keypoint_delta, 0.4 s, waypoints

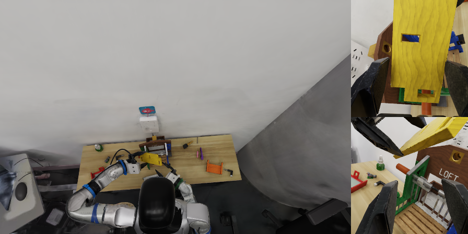R -61 979 178, -77 3 64, 62 -20 76, 44. L -135 948 217, 75 45 49, 15 60 -78, 54. Camera 1205, 2 90 43, 100 -2 0

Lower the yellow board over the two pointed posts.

R504471501497455498500526501 L506503503500442556500492489
